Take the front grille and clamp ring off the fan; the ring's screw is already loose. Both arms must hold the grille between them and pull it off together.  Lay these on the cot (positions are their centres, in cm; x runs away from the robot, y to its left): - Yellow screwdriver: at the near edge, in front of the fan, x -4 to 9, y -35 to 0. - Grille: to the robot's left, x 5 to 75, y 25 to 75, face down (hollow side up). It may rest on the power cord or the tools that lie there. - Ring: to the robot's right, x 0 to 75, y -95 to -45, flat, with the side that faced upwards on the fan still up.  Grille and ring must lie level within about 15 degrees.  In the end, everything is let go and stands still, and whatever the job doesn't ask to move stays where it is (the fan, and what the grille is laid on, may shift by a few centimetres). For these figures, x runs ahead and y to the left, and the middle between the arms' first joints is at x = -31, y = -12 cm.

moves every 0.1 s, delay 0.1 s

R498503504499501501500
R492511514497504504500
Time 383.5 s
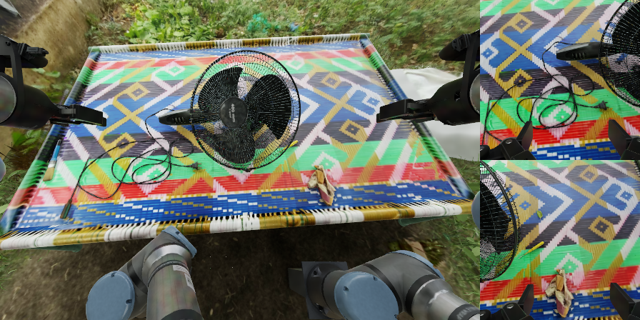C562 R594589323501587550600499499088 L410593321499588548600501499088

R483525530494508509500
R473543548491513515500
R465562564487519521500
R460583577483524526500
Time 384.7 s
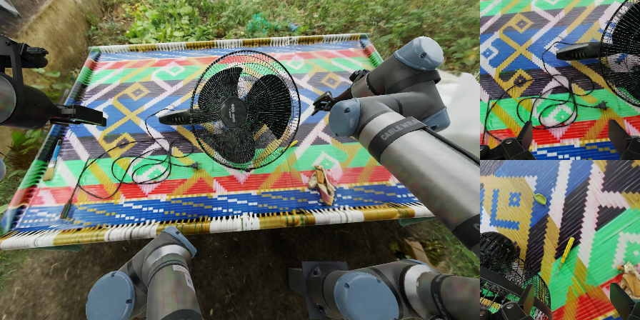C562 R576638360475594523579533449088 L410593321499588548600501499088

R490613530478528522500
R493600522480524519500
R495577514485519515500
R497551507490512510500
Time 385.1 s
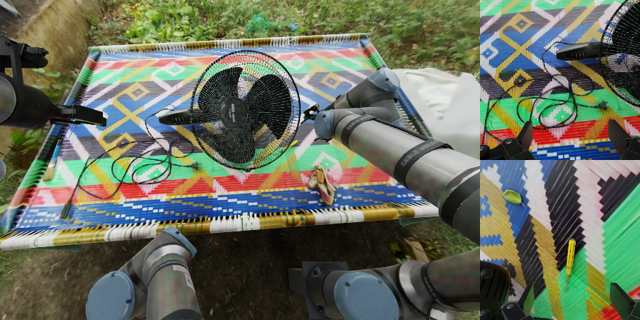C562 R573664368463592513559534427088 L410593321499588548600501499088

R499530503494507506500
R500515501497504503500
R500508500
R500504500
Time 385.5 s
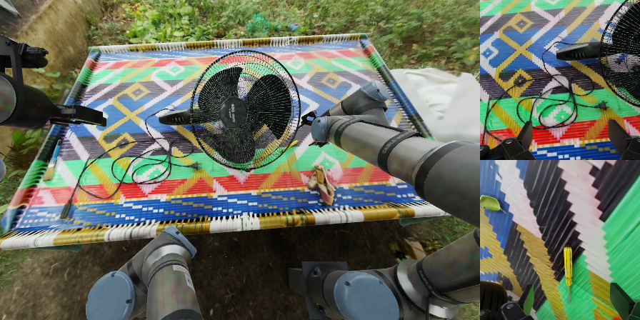C562 R572674369458590510551533421088 L410593321499588548600501499088

R500502500
hold
hold
hold
R496505500499500497478
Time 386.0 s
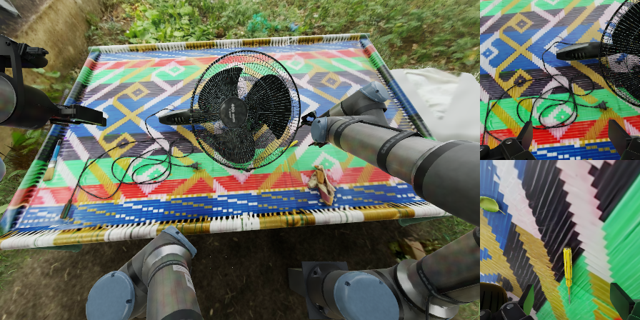C562 R572674369458590510550533420088 L410593321499588548600501499088

R492509500498500494478
R488513501497500491478
R485516501496500489490
R488513501496500491492
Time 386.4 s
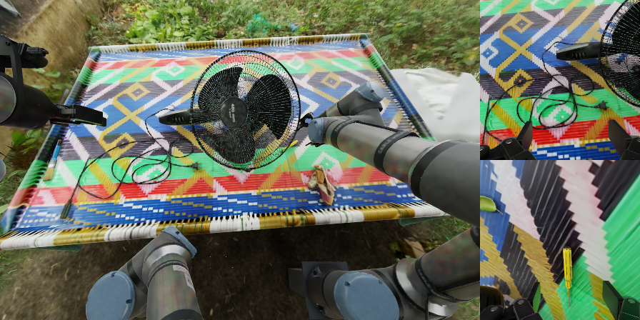C562 R571676369461592509552530420070 L410593321499588548600501499088

R489514501497500492473
R490516501498500494473
R490518502498499495473
R489520502499499495490
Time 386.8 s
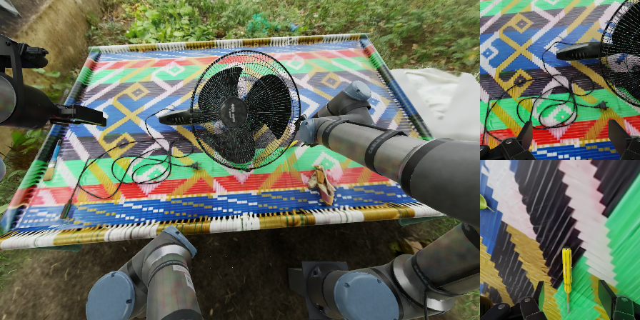C562 R568680369468594507553524419059 L410593321499588548600501499088

R489521502499499496487
R490522502499500497496
R491523501
R493520501
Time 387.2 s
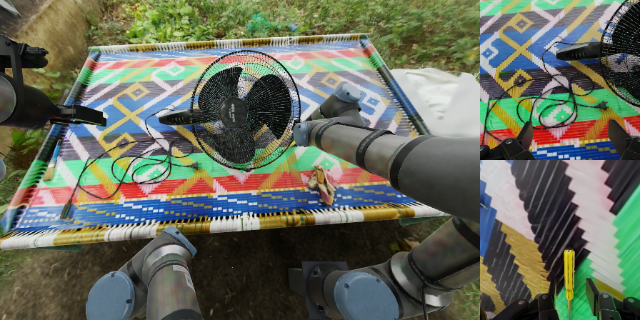C562 R565684370471595506555521419039 L410593321499588548600501499088

R495517501
R496514500
R497510500
R498507500
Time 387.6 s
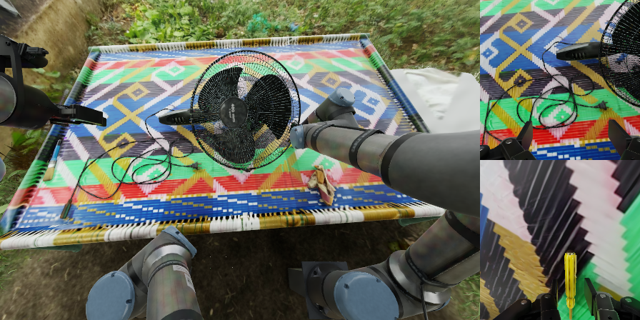C562 R564689370471596505555521419034 L410593321499588548600501499088

R498504500500500499465
R499503500500500499465
R499501500500500500465
hold
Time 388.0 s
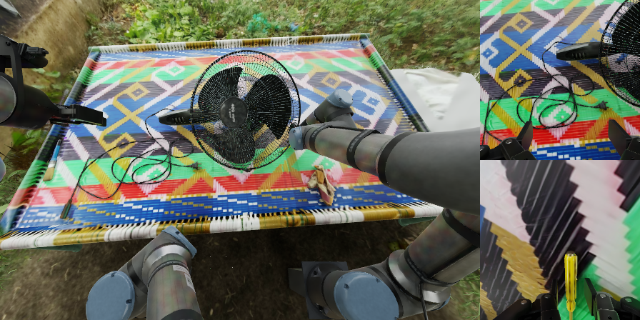C562 R563690370472596505555521419028 L410593321499588548600501499088

R500500500500500500479
R500500500500500500488
R500500500500500500488
R501500500500500500488
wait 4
R503492499
R505485499
R512473484500499500490
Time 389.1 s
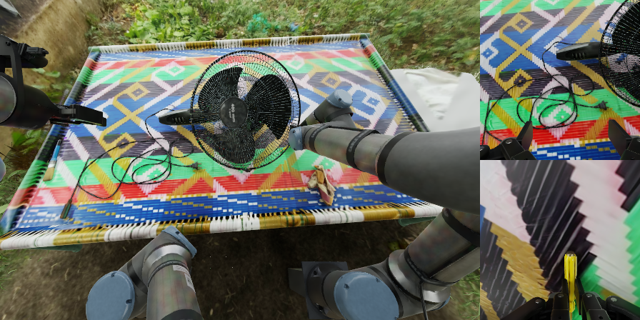C562 R563690370472596505555521419012 L410593321499588548600501499088

R517462471500498500490
R522455458
R526452449500497500490
R528450444500497500490
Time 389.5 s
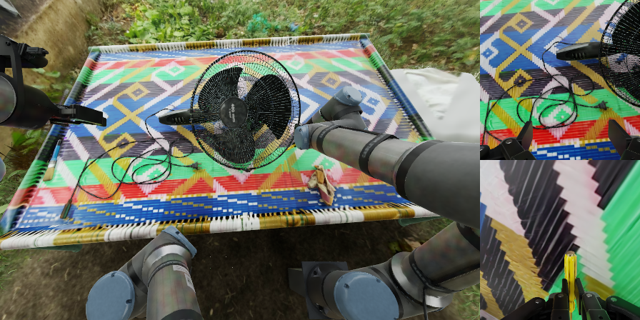C562 R567682364472596505555520419012 L410593321499588548600501499088

R529449442500496500490
R529449441500496500490
R529449440500496500490
R529449440500497500490
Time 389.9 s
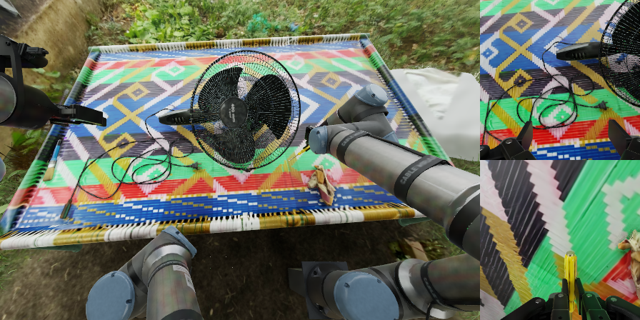C562 R574670351472596504558520421012 L410593321499588548600501499088

R529449440500497500490
R522461454
R515473468
R508485481
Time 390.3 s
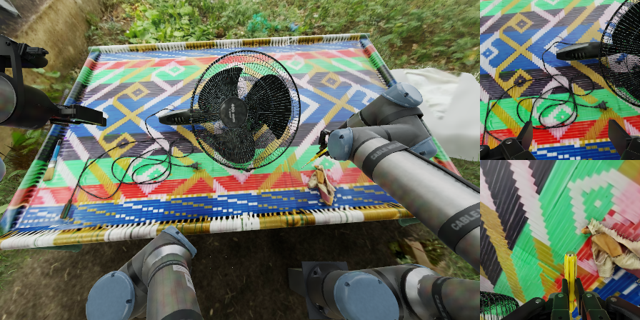C562 R581659338472596503560520422012 L410593321499588548600501499088

R504492490
R501496496
hold
hold
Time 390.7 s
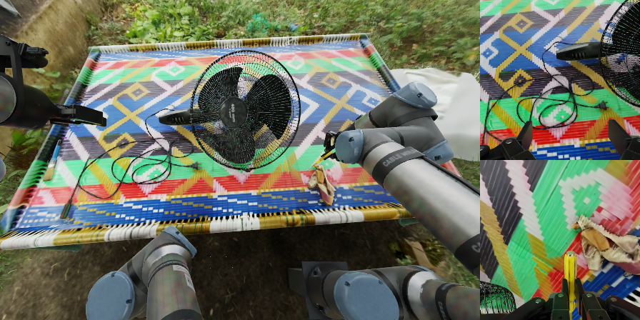C562 R582656334472596503560520423012 L410593321499588548600501499088

R499502502
R499502503
R499502503
R499502503
R499502503
R499502503
R499502502
R499501502
hold
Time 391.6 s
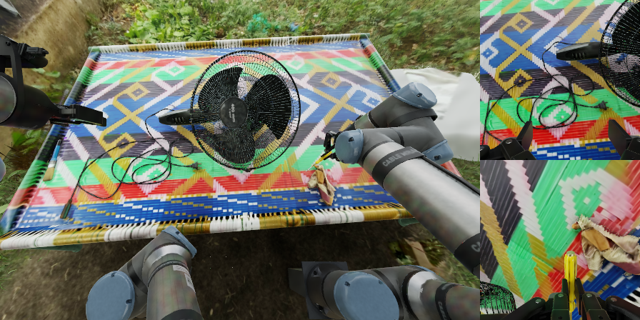C562 R582656334472596503560520423012 L410593321499588548600501499088

hold
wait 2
R488510496500495500490
R460537483500485500490
R428569461500471500490
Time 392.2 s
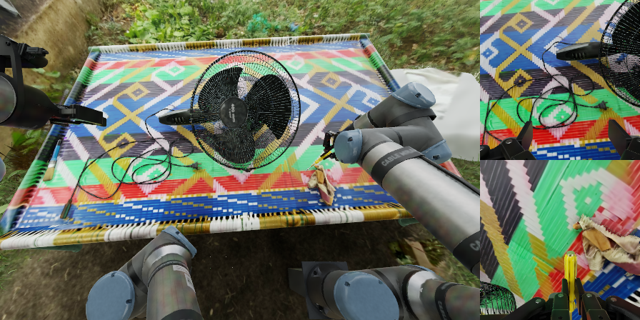C562 R581657334472596503561520423012 L410593321499588548600501499088

R406595435500459500490
R421581441500464500490
R427580429500463500490
R446563435500469500490
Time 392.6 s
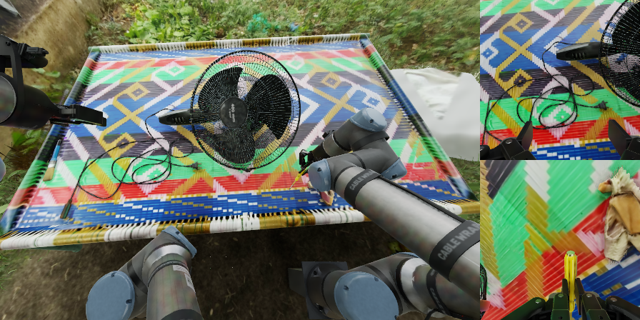C562 R562675323472596495579520443012 L410593321499588548600501499088

R464545451500478500490
R479528467500486500490
R489515481500492500490
R495507490500496500490
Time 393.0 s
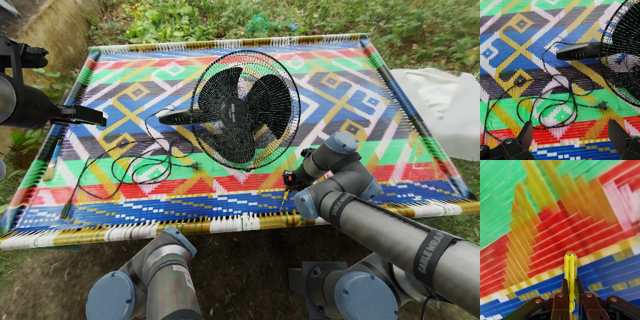C562 R552687311473596490589521460012 L410593321499588548600501499088

R498504495
R500502496
R501502497
R501501498
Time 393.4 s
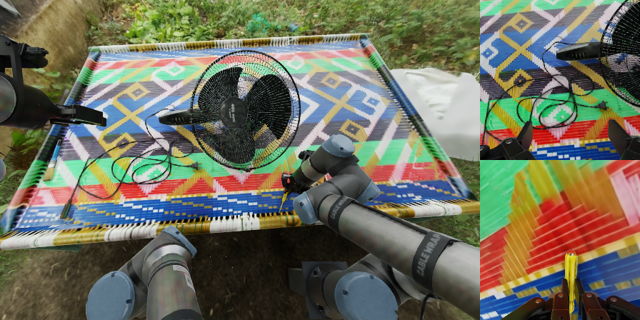C562 R551688309473596489590521462012 L410593321499588548600501499088

R501501498
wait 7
R500502500
R500504500
R500504500
R500504501
R500503501500500500518
R499502501500500500518
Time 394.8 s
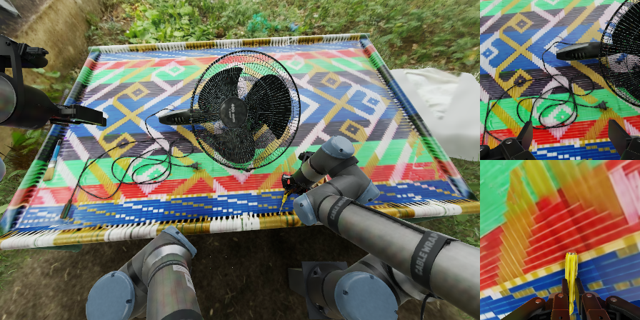C562 R551689309474596489590520462012 L410593321499588548600501499088

R499501501500500500518
R500501501500500500518
R500501501500500500511
hold
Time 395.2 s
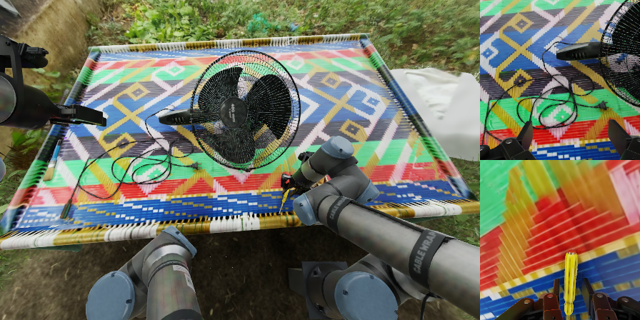C562 R551690309474596489590520462030 L410593321499588548600501499088

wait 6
R499489501
R499479501
R503468510503498503500
R507459520506495506500
R514452533511492511500
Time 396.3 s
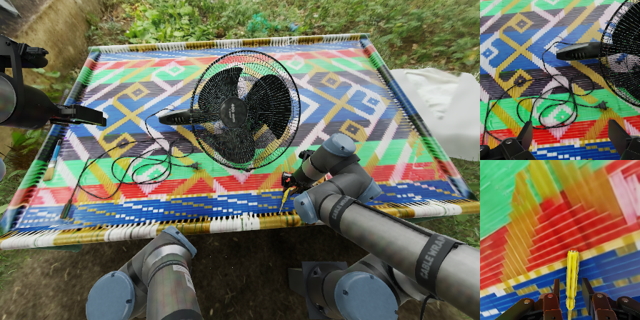C562 R551686310473596489590521463030 L410593321499588548600501499088

R519446543515489514500
R523445547518487517500
R525445549519485518500
R526447549520484519500
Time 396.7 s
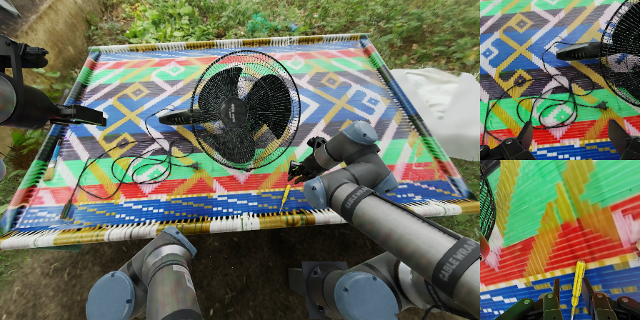C562 R555674319463593497590535473030 L410593321499588548600501499088

R526449548520484519500
R525452547521484519500
R524454546521484520500
R522456545521484520500
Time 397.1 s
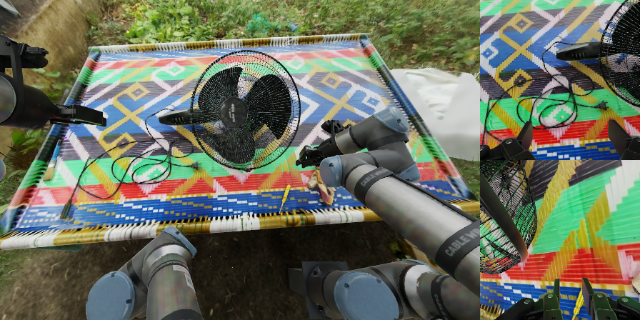C562 R561662331448585505585552492030 L410593321499588548600501499088

R521457545521484520500
R518457545521484520500
R516457546521484520500
R513457547521484520500
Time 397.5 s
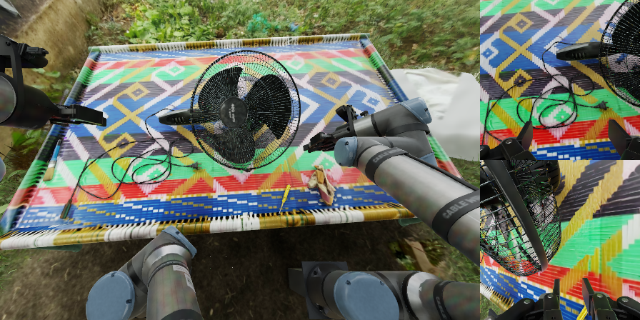C562 R565651342433574511575565513030 L410593321499588548600501499088

R510457548520484520500
R506456550520485519500
R502455552520485519500
R494452556521485519500
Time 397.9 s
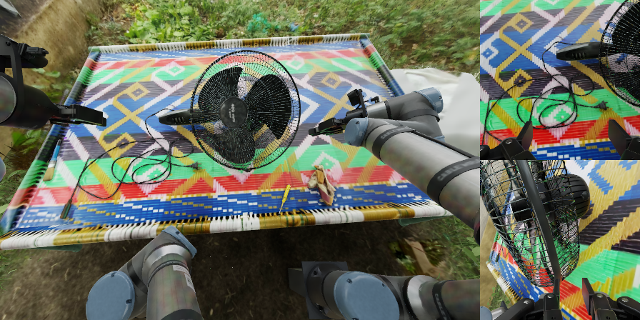C562 R568641354420559512560573534030 L410593321499588548600501499088

R487450559521484519500
R482453555519486517500
R478457551516488515500
R483469537511492511500
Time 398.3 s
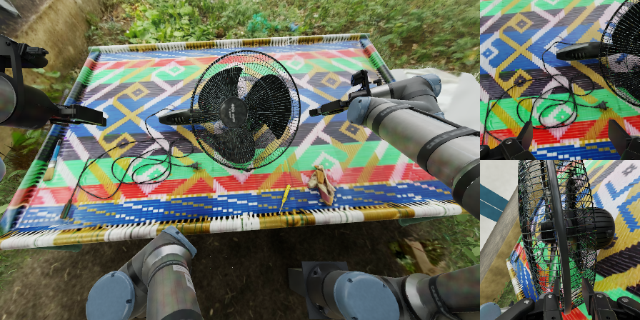C562 R565629367411544510542573553030 L410593321499588548600501499088

R487480524507495507500
R492489513504497504500
R495494506
R497497502
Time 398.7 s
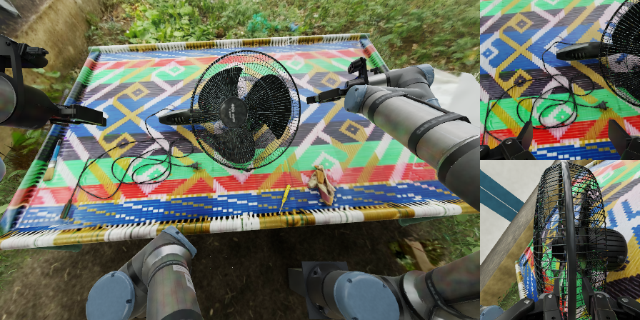C562 R562623374407537509534572561030 L410593321499588548600501499088

R498499501
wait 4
R498501500
R498502501
R497502501
R497503501
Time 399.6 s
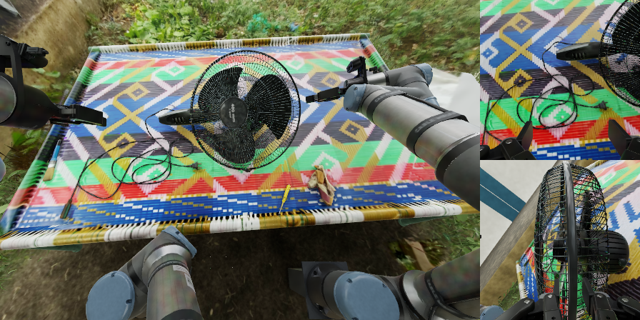C562 R561623375407536508533572561030 L410593321499588548600501499088

R497503501
R497503501
R498503501
R498503501
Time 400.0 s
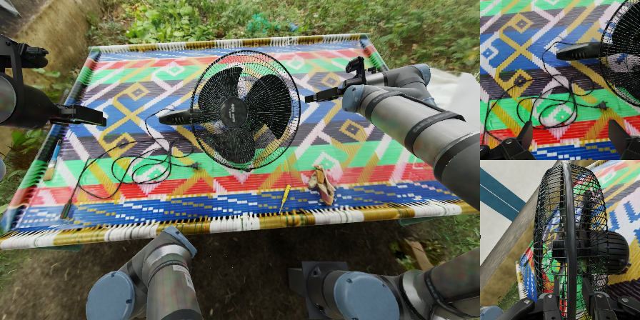C562 R560623375407536508533572561030 L410593321499588548600501499088

R498503501
R498503501
R497503500
R497503500
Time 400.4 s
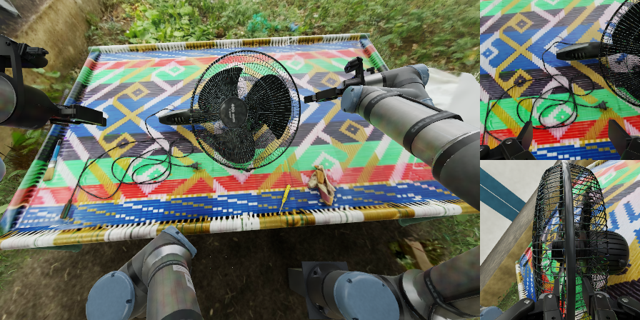C562 R560624376407536508533572561030 L410593321499588548600501499088

R496502500
R496502500
R496502500
R496502500
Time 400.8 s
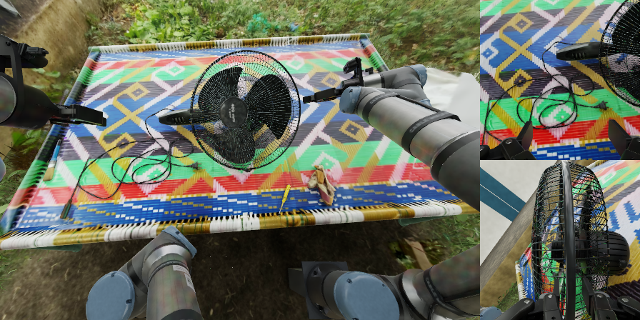C562 R559624376407536508533572561030 L410593321499588548600501499088

R497502500
R497502500
R497502500
R496502499
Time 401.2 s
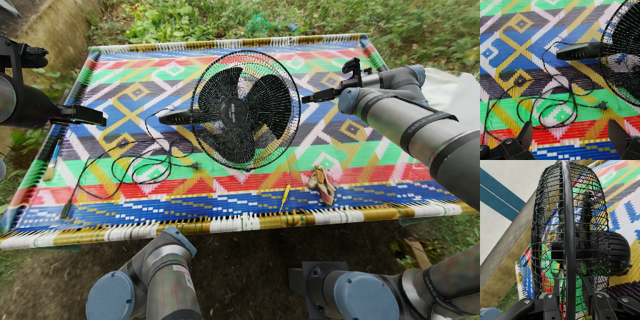C562 R558625376407536508533572561030 L410593321499588548600501499088

R496503499
R496503499
R496503500
R496502500
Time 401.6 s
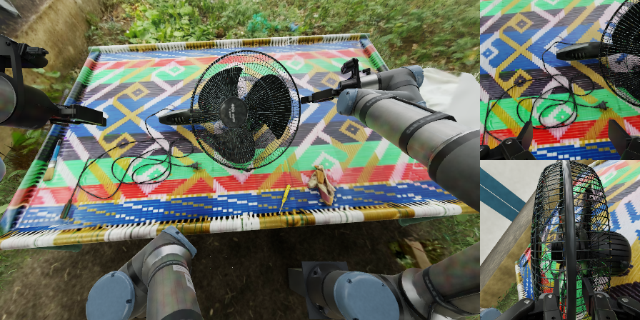C562 R557625376407536508533572561030 L410593321499588548600501499088

R496502500
R496502500
R496502500
R497502500
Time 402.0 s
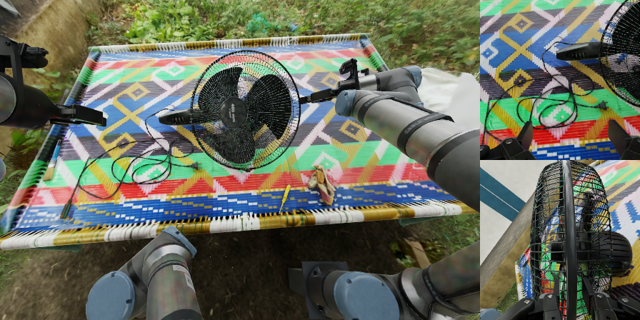C562 R556625376407536508533572561030 L410593321499588548600501499088

R497502500
R497503500
R496503500
R496503500
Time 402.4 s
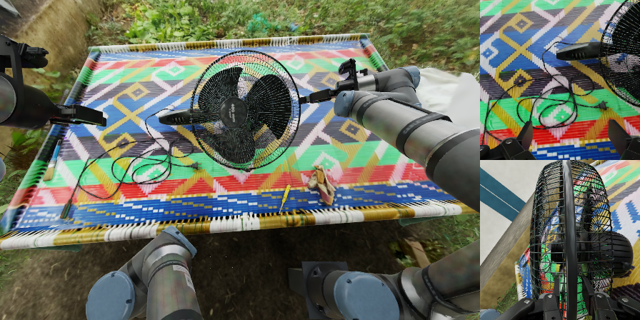C562 R555626376407536508533572561030 L410593321499588548600501499088

R500500500
hold
hold
hold
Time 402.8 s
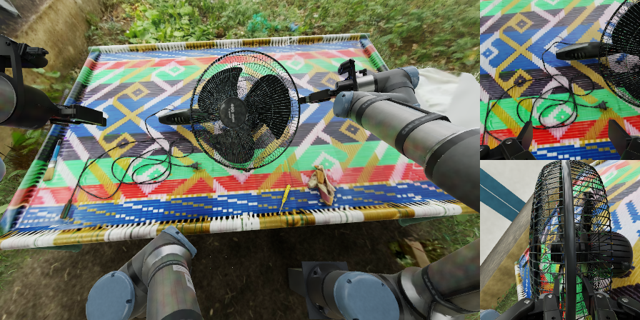C562 R555626376407536508533572561030 L410593321499588548600501499088

R502499500
R503498500
R503498500
R503498500
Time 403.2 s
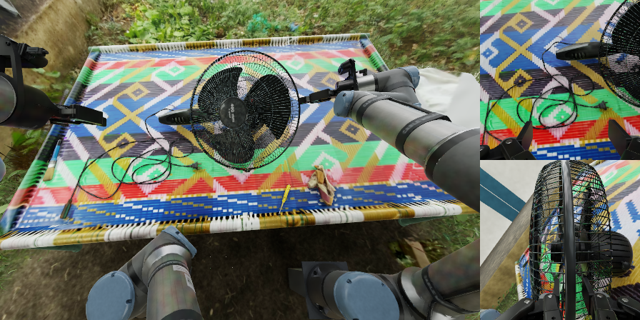C562 R555626376407536508533572561030 L410593321499588548600501499088

R502498499
R501498499
hold
hold
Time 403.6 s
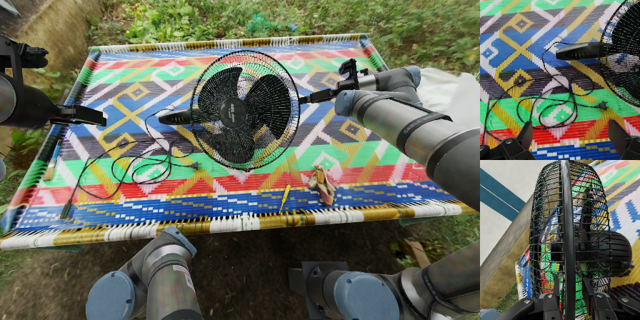C562 R556626376407536508533572561030 L410593321499588548600501499088

R500499500501500500471
R500500500501500500470
R500500500501500500470
hold
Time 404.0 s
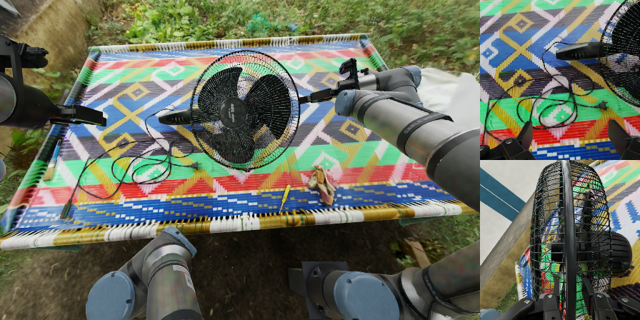C562 R556625376407536508533572561023 L410593321499588548600501499088

R500500500500500500484
R500500500500500500487
R500500500500500500487
R500500500500500500487
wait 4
R499499499
R499498498
R498496496
R497493494
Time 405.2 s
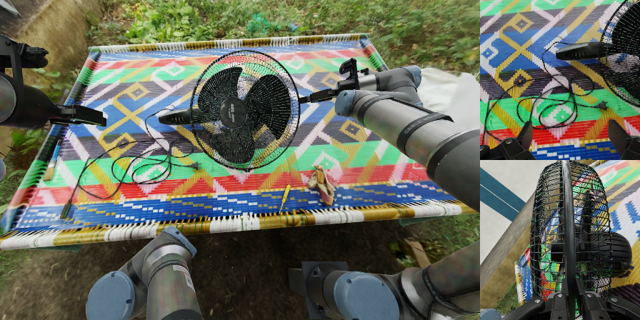C562 R556625376407536508533571562013 L410593321499588548600501499088

R495490491
R493487489
R490482484499499501490
R487478481
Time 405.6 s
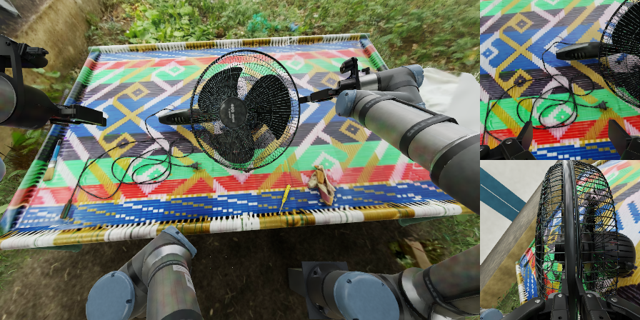C562 R555623374407536508533571562013 L410593321499588548600501499088

R483472476499498502490
R480467471499498503490
R478463467499498503490
R476460465499498504490
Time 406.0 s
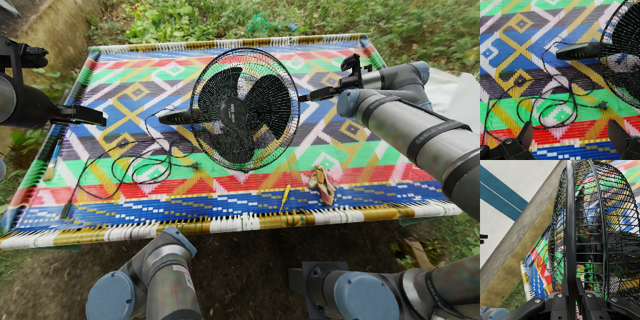C562 R552617369407535507532572562013 L410593321499588548600501499088

R478460465499498503490
R480460466499498503490
R490452473500506505490
R499443480500513508490
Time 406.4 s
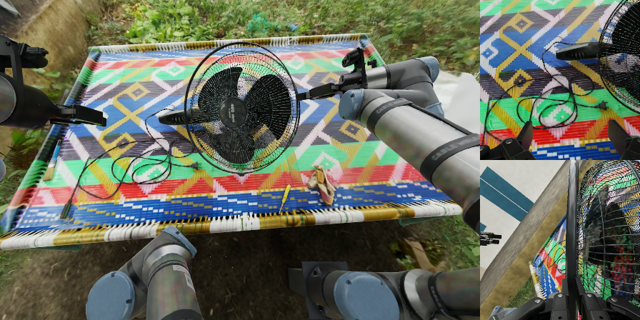C562 R547607361406532506529573562013 L410593321499588548600501499088

R508434486501520511490
R513429489501524513490
R517425490501527515490
R518424490501528515490
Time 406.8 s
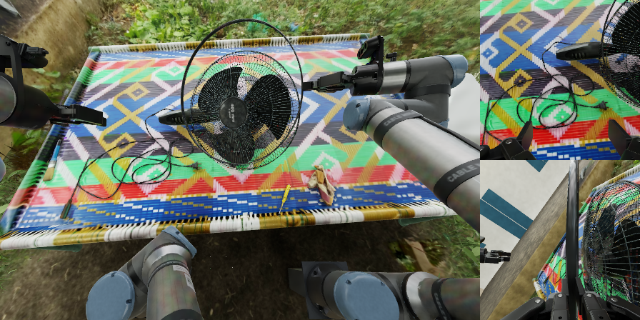C562 R548592357405525519532575558013 L410593321499588548600501499088

R520423491501529516490
R520421491501530516490
R521421492501530517490
R521421492501529516490
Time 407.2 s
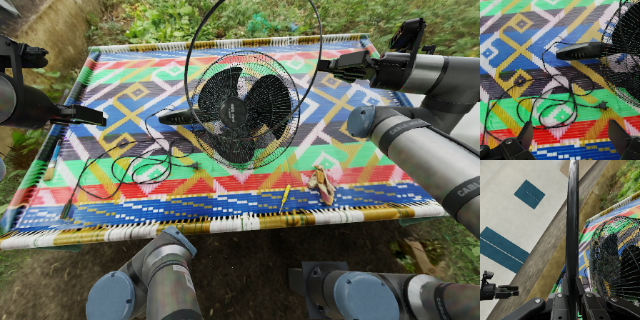C562 R552574356410515542536579550013 L410593321499588548600501499088

R516436494501523514490
R513451495501518510490
R508469497501511507490
R505483498500506504490
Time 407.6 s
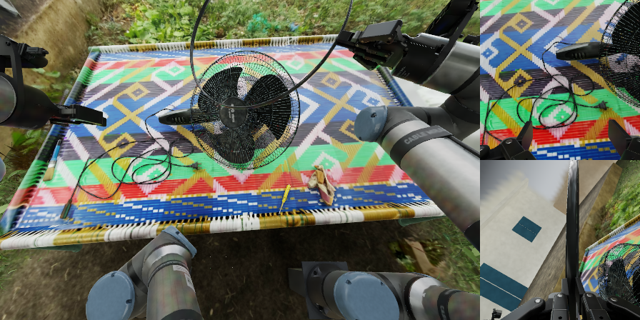C562 R556558354420504559537582543012 L410593321499588548600501499088

R502491499500503502490
R501496500
hold
hold
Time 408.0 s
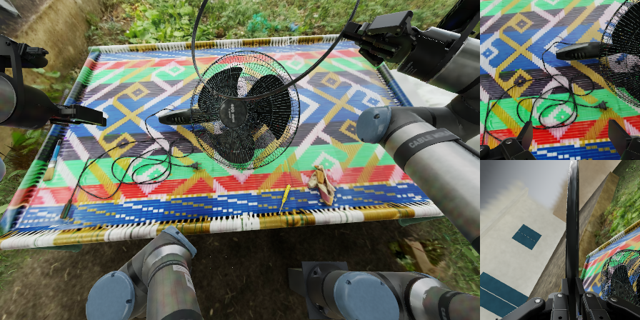C562 R557555354422502562536583542012 L410593321499588548600501499088

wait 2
R503501503499501501490
R513502511499503504490
R529505522497507507490
R550509534496511512490
R572515544494515517490
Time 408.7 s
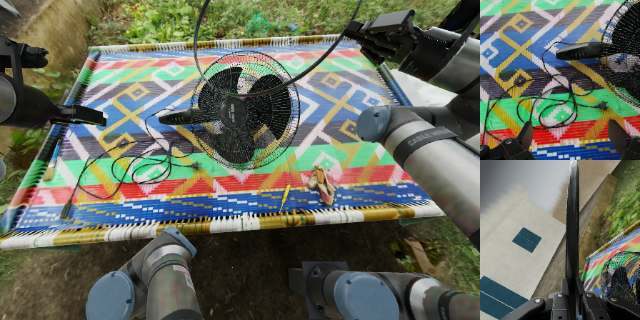C562 R560555356424501564535585540012 L410593321499588548600501499088

R593522550494518521490
R612530550494520525490
R592525538495516520490
R603532532496516523490
